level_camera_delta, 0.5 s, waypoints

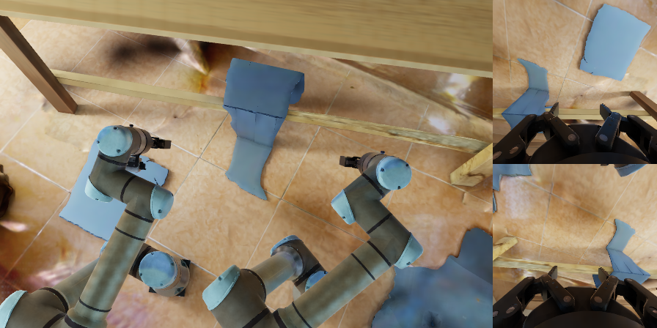R 358 1042 455, 6 87 49, -99 1 11, 88. L -308 1059 532, 4 89 44, -99 -2 14, 88. Camera 1471, 0 92 39, 100 0 0

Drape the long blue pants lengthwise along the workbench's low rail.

R491525517491493499495 L539540500493480496494
